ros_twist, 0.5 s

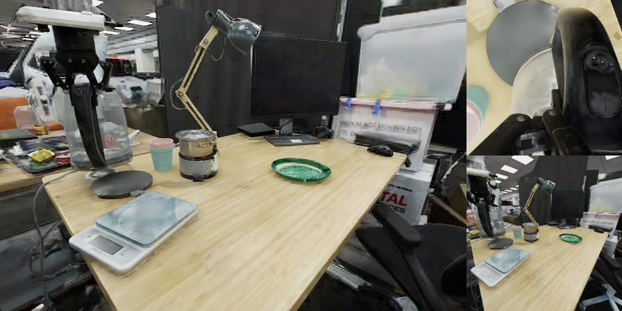R 460 139 235, -1 0 -100, -72 69 1, 43. Camera 111 -432 293, 85 42 -32, 44 -90 2

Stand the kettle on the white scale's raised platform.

twist: {linear: {x: -0.010, y: -0.025, z: 0.001}, angular: {x: 0.00, y: 0.00, z: 0.00}}
gripper: {position: 0.003}
